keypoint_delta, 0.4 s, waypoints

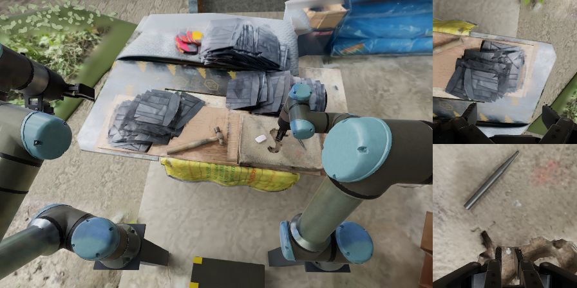R 314 906 565, 0 100 0, -47 0 -88, 19. L -409 523 462, 0 88 47, -100 0 1, 88. Camera 935, 1 86 50, 100 -2 0

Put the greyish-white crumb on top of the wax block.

R500495499491499483509499517
